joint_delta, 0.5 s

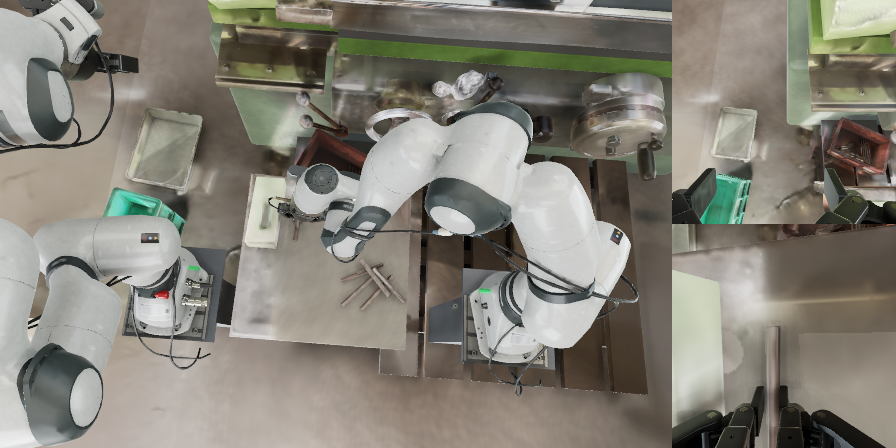R joints 58 41 9 -124 -16 176 82, 192 127 16, 1 21 -98, -5 -98 -21, 17. L joints 7 -63 3 -162 -2 127 10, 352 480 463, 48 0 -88, 0 -100 0, 89. Camera -140 7 1242, 26 1 -97, 8 -100 1

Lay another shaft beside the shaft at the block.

R474382530380484476452501
